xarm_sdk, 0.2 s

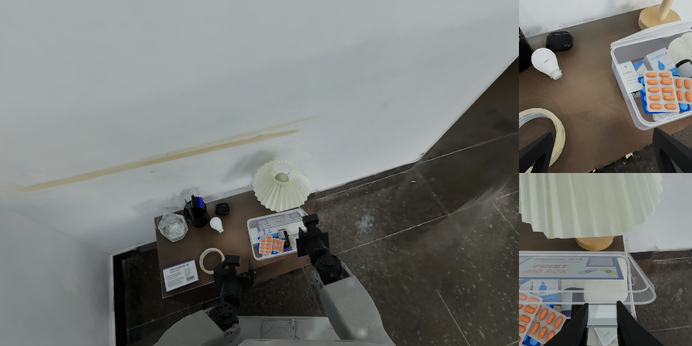R 438 -82 166, 76 17 -63, 22 -98 1, 22. L 333 144 132, 80 -6 -59, -7 -100 1, 79. Base. Camera 159 59 1020, 51 1 -86, 1 -100 -1
right.set_servo_cartesian([437.7, -82.3, 165.6, 179.5, -51.1, 13.2])
right.set_gripper_position(208)
left.set_servo_cartesian([332.9, 143.6, 131.9, 179.1, -53.5, -3.2])
left.set_gripper_position(746)
base.move(0.0, 0.0, 0.0)

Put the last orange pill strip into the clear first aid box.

right.set_servo_cartesian([416.3, -87.3, 137.4, 179.6, -52.9, 13.1])
right.set_gripper_position(166)
left.set_servo_cartesian([311.7, 163.0, 131.0, 180.0, -52.5, -4.2])
left.set_gripper_position(850)
